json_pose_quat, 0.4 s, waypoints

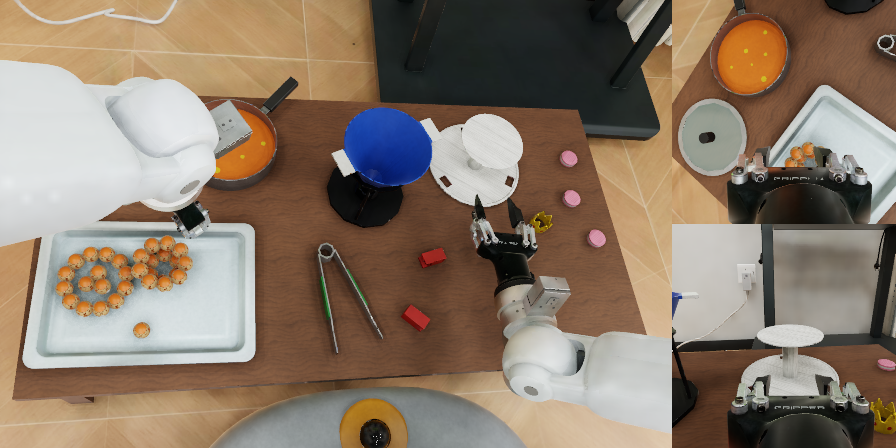R 541 -252 285, 96 -12 -24, -12 -99 0, 55. L 493 255 363, 26 1 -97, -80 -56 -22, 55. Camera 158 198 1068, 39 -20 -90, -10 -98 18
{"right": {"position": [0.541, -0.252, 0.285], "rotation": [0.037, 0.787, -0.046, 0.614], "gripper": 0.055}, "left": {"position": [0.493, 0.255, 0.363], "rotation": [0.065, -0.877, 0.463, -0.111], "gripper": 0.055}}

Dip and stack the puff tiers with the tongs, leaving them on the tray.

{"right": {"position": [0.543, -0.252, 0.285], "rotation": [0.038, 0.787, -0.046, 0.614], "gripper": 0.056}, "left": {"position": [0.484, 0.248, 0.371], "rotation": [0.063, -0.859, 0.499, -0.098]}}
